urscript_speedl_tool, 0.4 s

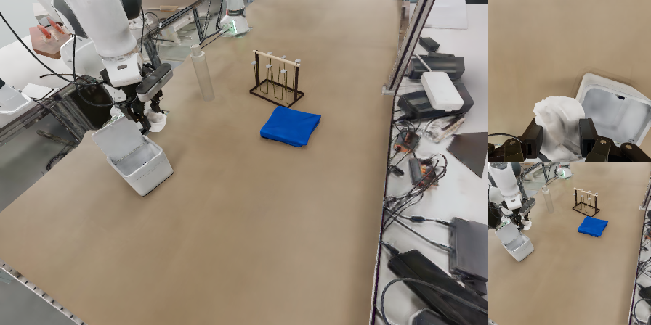R -337 429 571, -11 99 12, -42 7 -91, 39. Camera 645, -9 76 65, 99 11 0

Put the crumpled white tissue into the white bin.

speedl(in_tool([-0.031, 0.111, 0.031, 0.00, -0.09, 0.28]), a=5)
rq_move(255)
